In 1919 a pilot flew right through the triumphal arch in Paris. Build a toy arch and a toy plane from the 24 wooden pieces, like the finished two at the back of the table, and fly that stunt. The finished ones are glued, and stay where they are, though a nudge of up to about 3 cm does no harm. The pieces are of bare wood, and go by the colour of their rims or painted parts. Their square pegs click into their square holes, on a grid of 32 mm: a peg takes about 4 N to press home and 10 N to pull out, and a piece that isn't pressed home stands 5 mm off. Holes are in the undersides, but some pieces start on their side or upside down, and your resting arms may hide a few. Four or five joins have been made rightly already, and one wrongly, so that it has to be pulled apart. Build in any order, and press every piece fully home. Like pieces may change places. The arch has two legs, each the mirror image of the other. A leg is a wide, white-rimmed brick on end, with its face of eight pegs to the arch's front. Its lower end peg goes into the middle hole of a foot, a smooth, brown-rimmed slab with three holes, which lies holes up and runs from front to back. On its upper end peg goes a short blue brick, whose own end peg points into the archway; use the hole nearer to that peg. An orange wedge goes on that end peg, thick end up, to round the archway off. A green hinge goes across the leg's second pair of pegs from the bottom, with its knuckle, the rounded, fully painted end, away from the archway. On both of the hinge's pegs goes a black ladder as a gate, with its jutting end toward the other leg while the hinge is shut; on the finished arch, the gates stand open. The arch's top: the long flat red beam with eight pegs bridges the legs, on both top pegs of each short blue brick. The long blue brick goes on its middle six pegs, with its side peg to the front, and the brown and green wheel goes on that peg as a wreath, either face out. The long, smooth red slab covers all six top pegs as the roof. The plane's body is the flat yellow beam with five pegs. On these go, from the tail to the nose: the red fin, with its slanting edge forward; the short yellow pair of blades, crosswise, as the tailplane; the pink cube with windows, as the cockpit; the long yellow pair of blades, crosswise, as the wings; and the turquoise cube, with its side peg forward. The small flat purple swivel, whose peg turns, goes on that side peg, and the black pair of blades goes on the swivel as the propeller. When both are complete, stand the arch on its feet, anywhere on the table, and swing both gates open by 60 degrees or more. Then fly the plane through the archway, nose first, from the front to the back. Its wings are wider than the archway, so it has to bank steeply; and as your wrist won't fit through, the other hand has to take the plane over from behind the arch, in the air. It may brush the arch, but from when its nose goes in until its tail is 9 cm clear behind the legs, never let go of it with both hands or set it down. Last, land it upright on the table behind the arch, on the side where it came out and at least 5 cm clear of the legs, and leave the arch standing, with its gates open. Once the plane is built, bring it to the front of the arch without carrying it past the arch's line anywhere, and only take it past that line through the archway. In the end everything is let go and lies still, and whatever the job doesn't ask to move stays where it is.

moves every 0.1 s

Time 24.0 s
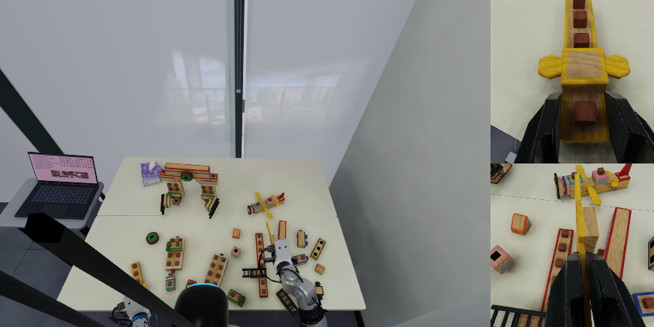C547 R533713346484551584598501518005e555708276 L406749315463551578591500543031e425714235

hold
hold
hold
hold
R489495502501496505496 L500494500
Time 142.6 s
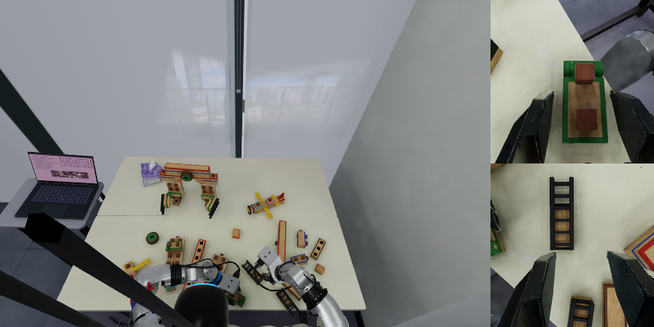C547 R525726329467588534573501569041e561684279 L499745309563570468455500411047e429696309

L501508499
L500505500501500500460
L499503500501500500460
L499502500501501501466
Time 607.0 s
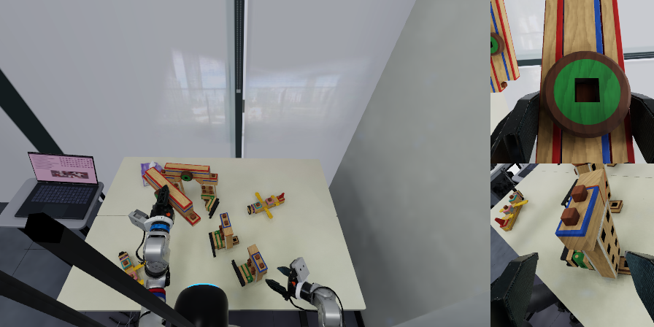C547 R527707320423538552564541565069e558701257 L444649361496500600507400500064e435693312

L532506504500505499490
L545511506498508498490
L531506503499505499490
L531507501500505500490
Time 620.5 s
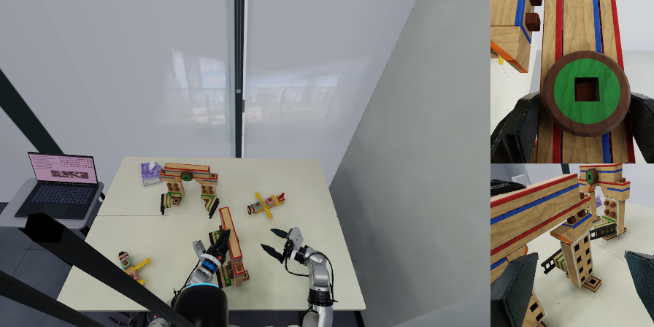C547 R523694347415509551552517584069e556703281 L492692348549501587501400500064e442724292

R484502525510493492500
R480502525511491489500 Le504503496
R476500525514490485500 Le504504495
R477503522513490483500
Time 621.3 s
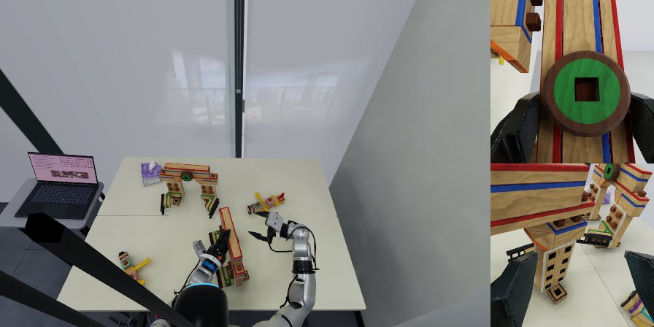C547 R511695362411525538534481592069e548697300 L492692348549501587502400501064e443725291

R488503507508493488500
R488501507508493488500
R490503505506494490500
R491504503505495491500
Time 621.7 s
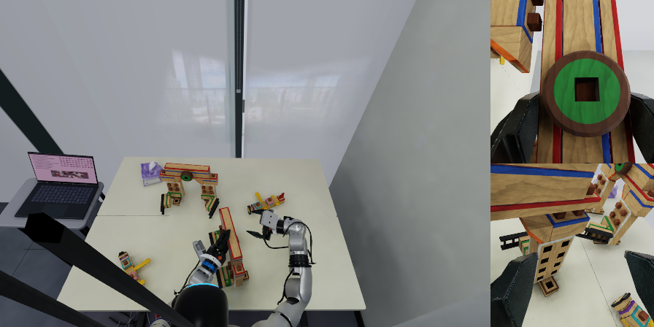C547 R508697364413534534525471592069e545695304 L492693348549502587502400501064e443725291

R491504503505495492500
R491503503506495492500 Le504503496
R491502503506495492500e497491505 Le505503496
R493500502505496494500e499491503
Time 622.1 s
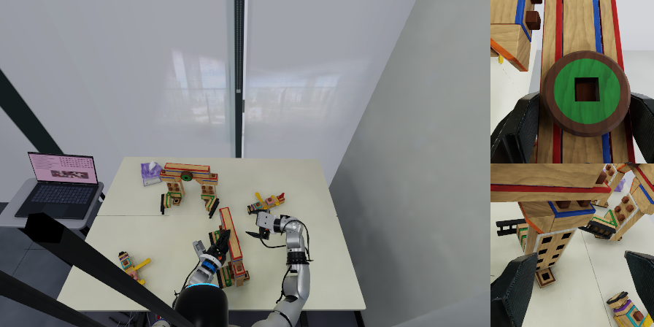C547 R507700365415540533519465592069e544694305 L492692348549501587501400501064e444725290

R494497501503497497500
R494494501502498500500
R495492501503499501500
R495491501503499501500
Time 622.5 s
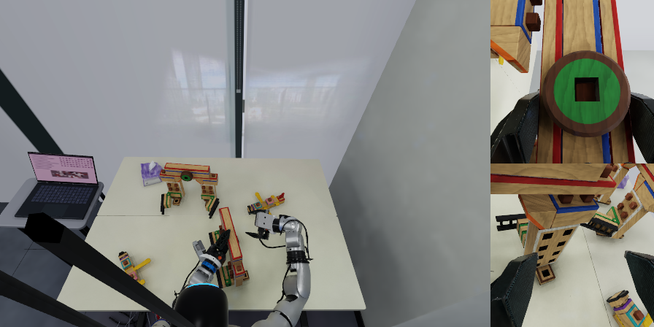C547 R507701365415543532517464592069e544693305 L492692348549501587501400500064e444725290

R495491500503498501500
R496493500
R497496499
hold
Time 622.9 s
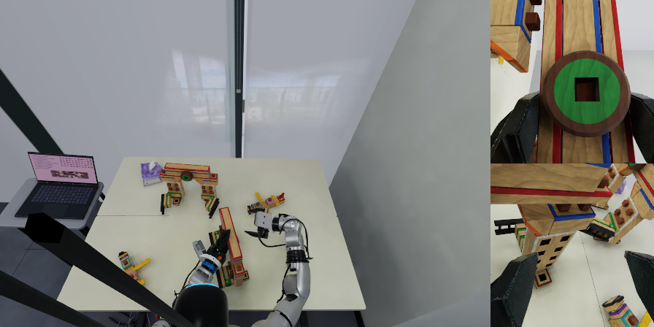C547 R506699365415541532516462591069e544692306 L492692348549501587501400500064e444725290

hold
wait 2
L501501499501499500490
L502503498
L503504498
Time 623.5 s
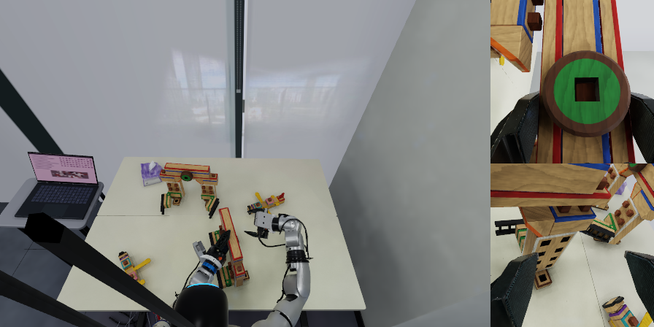C547 R506699365415541532516462591069e544692306 L492693348548501588502400500064e444726289

L502503498
L501502499
hold
hold
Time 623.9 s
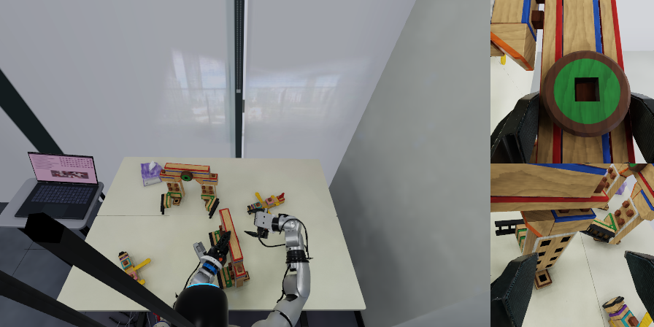C547 R506699365415541532516462591069e544692306 L492694347548501588502400500064e444726288

hold
hold
hold
hold
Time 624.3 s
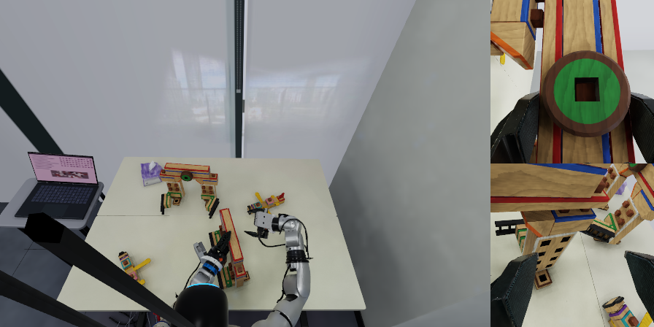C547 R506699365415541532515462591069e544692306 L492694347548500588502400499064e444726288

hold
L500501500
L500502500
L500502500
L500502500
L500502500
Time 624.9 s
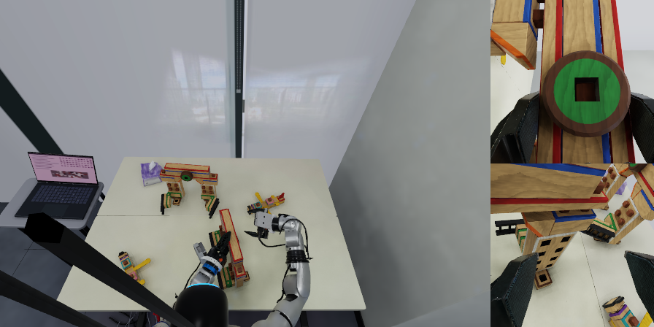C547 R506699365415541532515462591069e544692306 L492694347548500588502400499064e444726288

hold
L501502500
hold
hold
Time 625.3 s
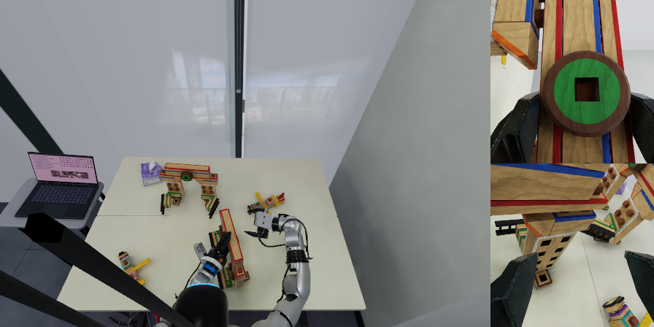C547 R506699365415541532515462591069e544692306 L492695347548500588502400499064e444727288

hold
L500501501
hold
hold
L500501500
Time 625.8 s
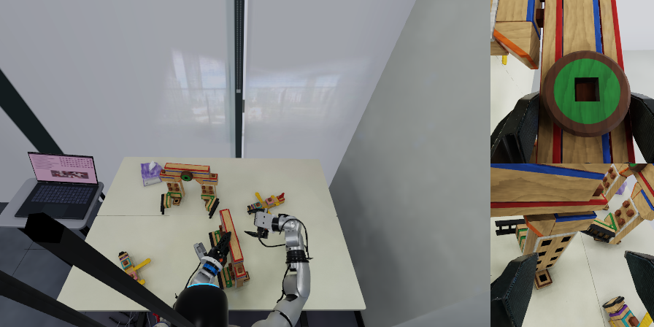C547 R506699365415541532515462591069e544692306 L492695347548500588502400499064e444727288

hold
L500501500
L500501500
L500502500e503503495
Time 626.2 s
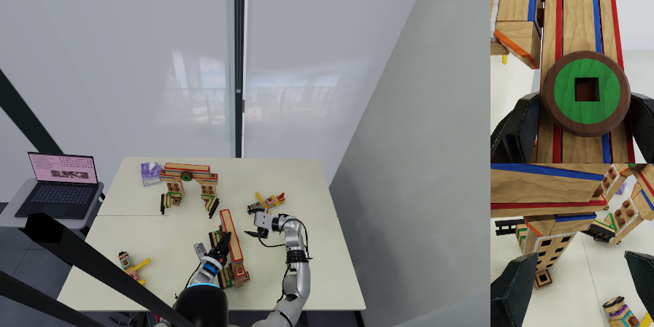C547 R506699365415541532515462591069e544692306 L492695347548500588502400499064e444727287

Le503502495
hold
hold
hold
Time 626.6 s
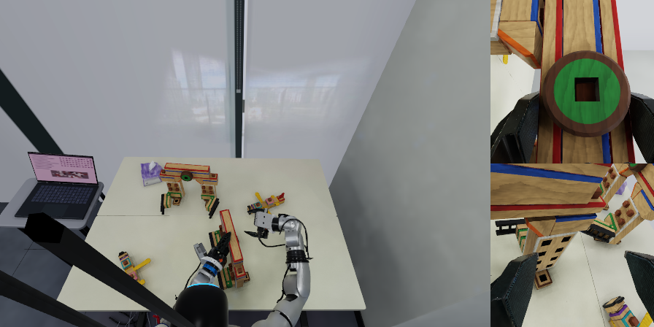C547 R506699365415541532515462591069e544692306 L492696347548500588501400500064e444727286

hold
L500507501498499500490
L501515501496500501490
L501522501494500502490
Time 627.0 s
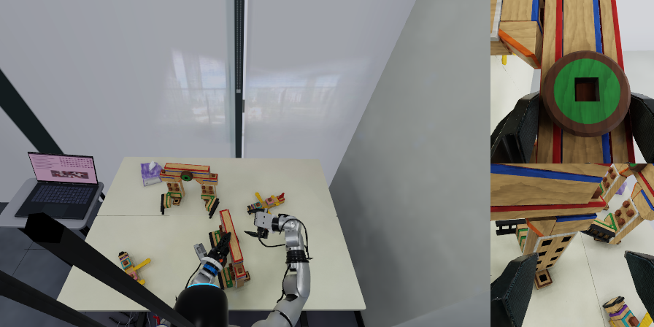C547 R506699365415541532515462591069e544692306 L492696348548499588500400498064e445728285

L502528501491501504490
L502527501490501504490
L501524501491501505490
L501523500491501504490
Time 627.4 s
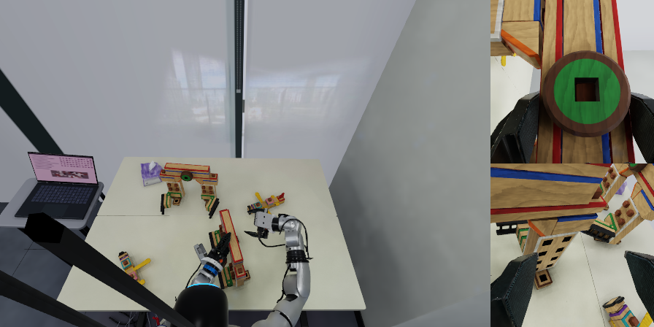C547 R506699365415541532515462591069e544692306 L492697348548498588500400497064e444728285

L501523500490501504490
L502523500491501504490
L501515499493501503490
L501504498497501500490
L501497498499500500490
L500493499500500500490
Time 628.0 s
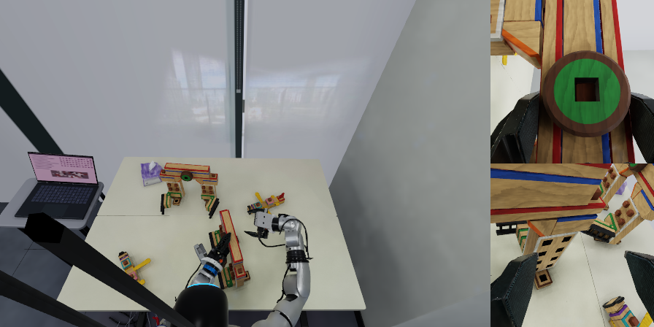C547 R506699365415541532515462591069e544692306 L492697348548498588501400498064e444728285

L500494499
L500495499
L500497499
L500497499
L500497499
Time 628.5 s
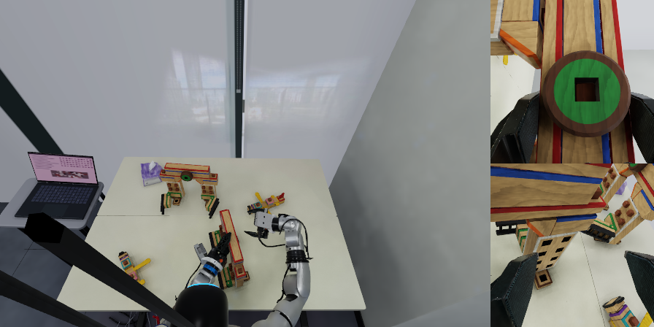C547 R506699365415541532515462591069e544692306 L492696347548500588501400499064e444728286

L500497499
L500498500
L500498500
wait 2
L500507501498500501490
L501515501495500502490
L501524502493500503490
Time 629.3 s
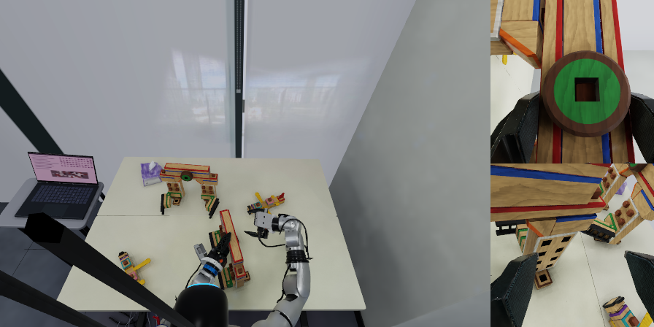C547 R506699365415541532515462591069e544692306 L492696347548499588501400499064e444728285

L501531502490500504490
L500528502491500504490
L501524500492501505490
L501523500492501505490
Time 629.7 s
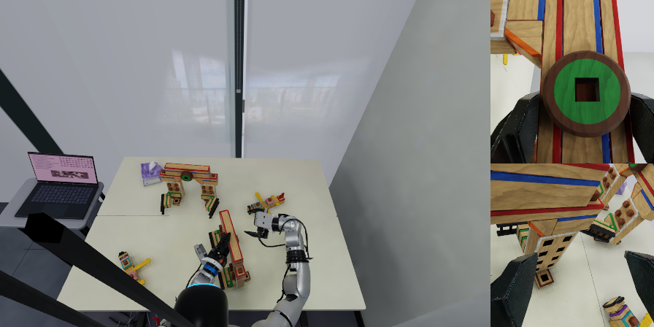C547 R506699365415541532515462591069e544692306 L492697348548499588499400499064e444728285

L501522500492501504490
L501522500492501503490
L501521500492501501490
L501523500493501503490
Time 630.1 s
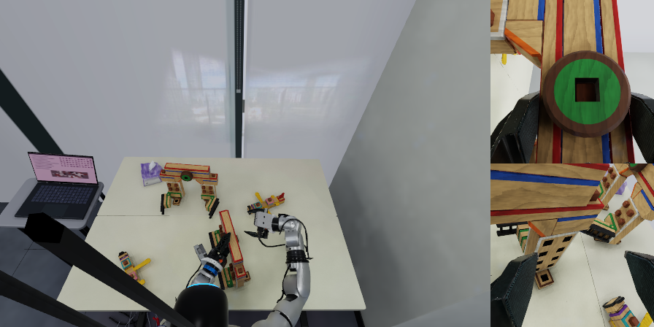C547 R506699365415541532515462591069e544692306 L492697348548498588498400499064e444728284

L501525500495501506490
L502524500493501508490
L502523501491500510490e502501498
L502522501489500508490
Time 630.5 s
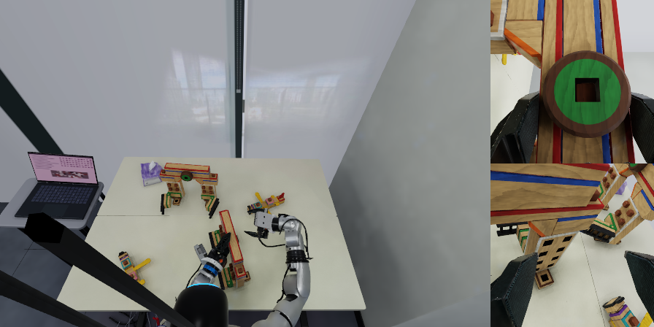C547 R506699365415541532515462591069e544692306 L492697348548499588500400499064e445728284

L500521501488500505490
L499512500494500502490
L499503498500501500490
L499497498502501500490
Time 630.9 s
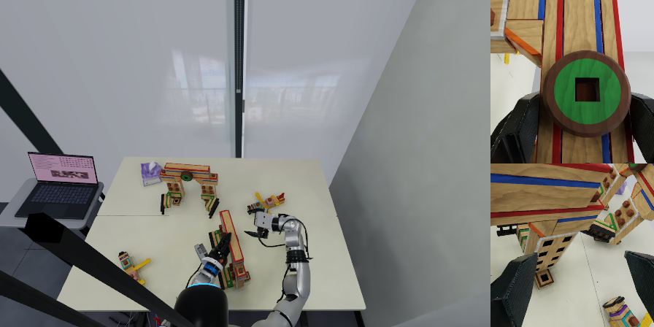C547 R506699365415541532515462591069e544692306 L493697348548500588500400500064e446728284

L499492498503500500490
L499493499
L499494499
L499496500
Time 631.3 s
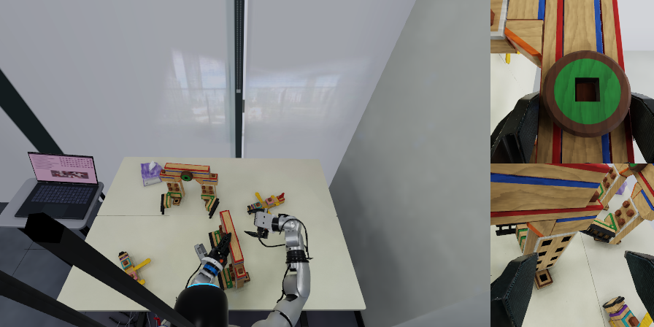C547 R506699365415541532515462591069e544692306 L493697347548501588501400500064e445728285

L499496500
L499496500
L499496500
L499496500
L499496500
L499496500
L499496500
L499497500
L499497500
L500497500
L500497500
L500497500
L500498500
L500498500
L500498500
hold
hold
L501498499
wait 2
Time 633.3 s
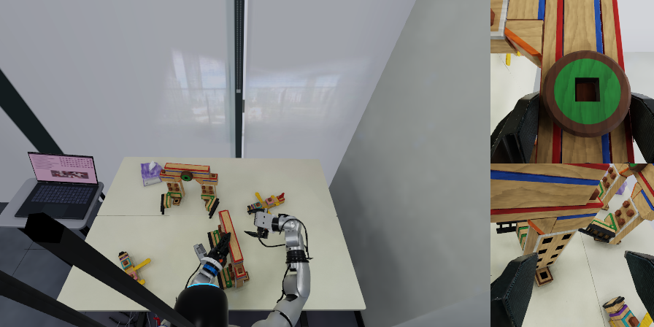C547 R506699365415541532515462591069e544692306 L492697348547501588502400500064e445728285

hold
hold
L500502500
L500505501
L500505501
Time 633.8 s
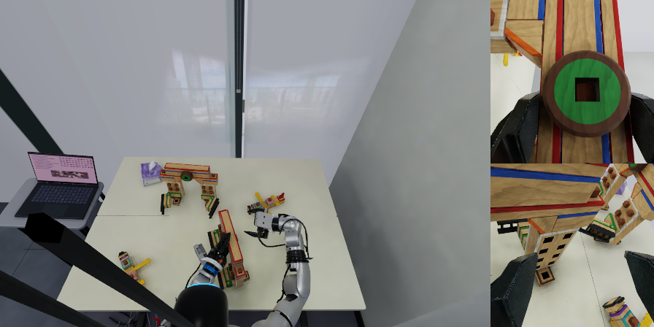C547 R506699365415541532515462591069e544692306 L492697348547499588501400498064e445728284

L500505501
L501505500498500501519
L500505500498500501519
L500505500498500501517
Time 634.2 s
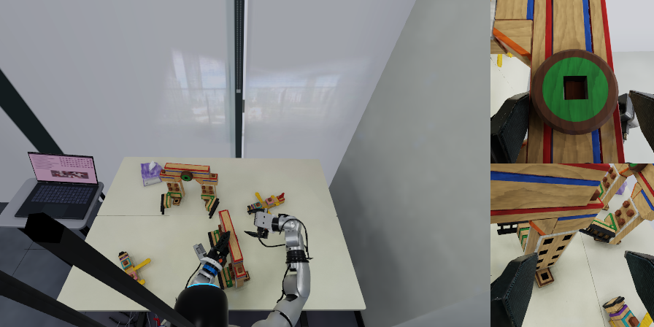C547 R506699365415541532515462591069e544692306 L492695348547496588499400496079e445728284

L501509501496500503500
L501510501496500503500
L500510501496500502500
L500508501497500501500
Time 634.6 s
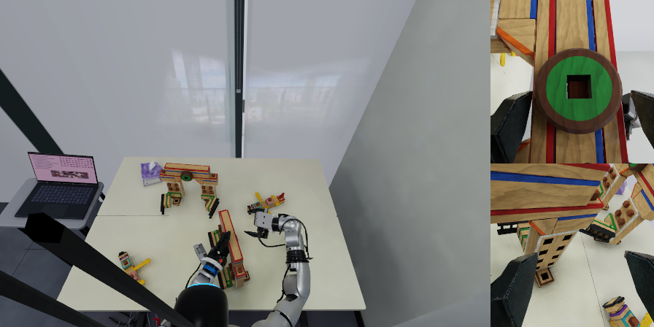C547 R506699365415541532515462591069e544692306 L492696348547497588500400497081e445728284

L500506501
L500504500
hold
hold
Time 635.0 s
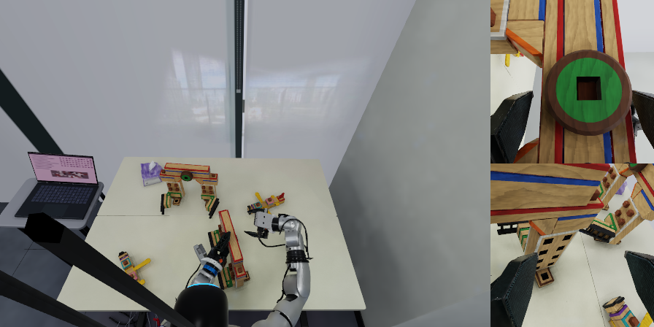C547 R506699365415541532515462591069e544692306 L492698348547500588501400499081e445728284

hold
hold
L498499496
L496498493
L494498488
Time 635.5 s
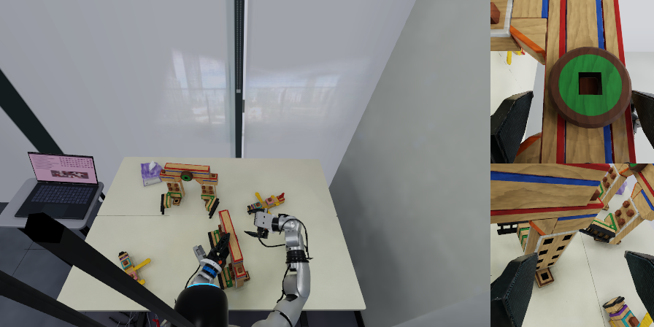C547 R506699365415541532515462591069e544692306 L492698347548500588501400500081e445729283

L492497485
L490497483
L490496484
L492497486
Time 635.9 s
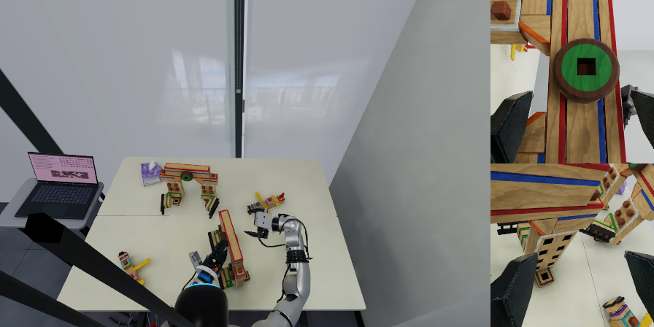C547 R506699365415541532515462591069e544692306 L489698341548500588501400500081e442730279

L495497492
L496498493
L495498494
L495499492
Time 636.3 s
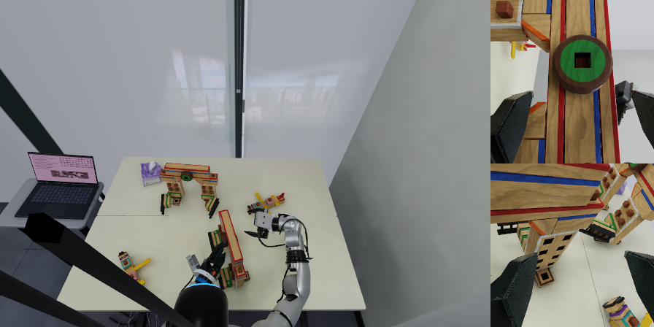C547 R506699365415541532515462591069e544692306 L487697338548500588500400500081e441730277

L495498492
L495499492
L495499493
L497499496
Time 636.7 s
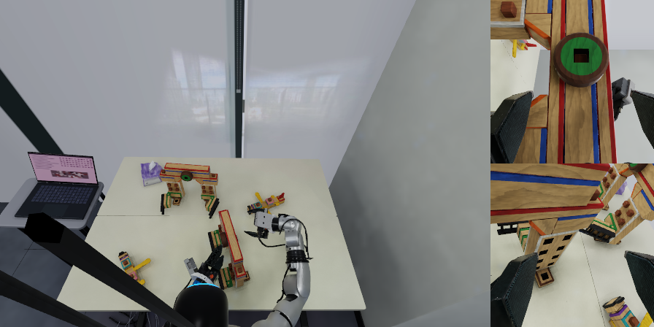C547 R506699365415541532515462591069e544692306 L486697336548500588500400500081e440731275

L499499498
L499499500
hold
L497499498
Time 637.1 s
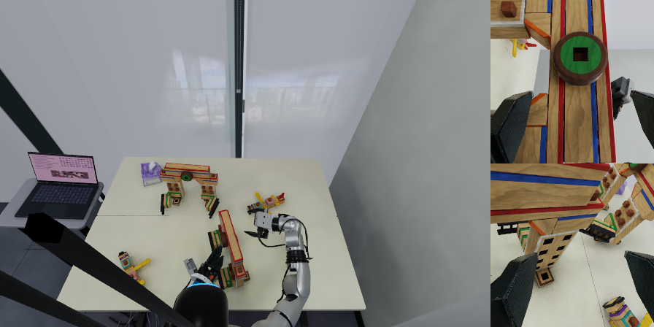C547 R506699365415541532515462591069e544692306 L486697335548500588501400500081e440731274

L496499495
L497500496
L498500498
hold
